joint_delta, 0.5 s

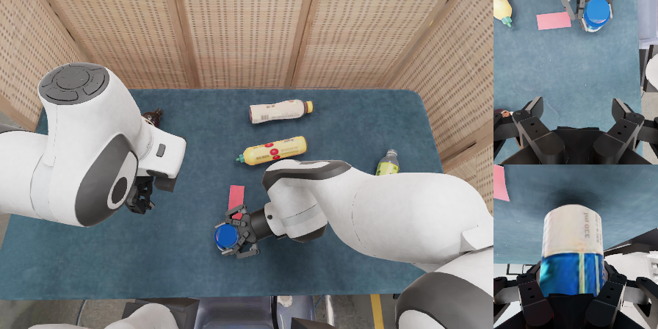R joints 2 22 27 -145 79 127 -25, 265 101 76, -39 79 -48, -90 -44 0, 63. L joints 0 -40 -1 -153 0 111 45, 325 244 313, -3 1 -100, -100 2 3, 85. Camera 170 36 888, 37 4 -93, 16 -99 2

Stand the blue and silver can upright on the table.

R511512492506504515495460
